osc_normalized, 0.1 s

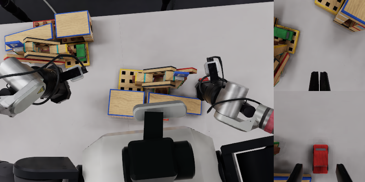R 253 -261 67, 39 2 -92, 7 -100 0, 52. L 288 247 173, 9 -25 -96, -95 -31 -1, 0. Camera 82 21 1224, 15 -2 -99, -10 -100 0

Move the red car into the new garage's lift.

[0.001, -0.002, -0.001, 0.000, 0.000, 0.000, -0.16, 0.000, 0.000, 0.000, 0.000, 0.000, 0.000, 1.00]
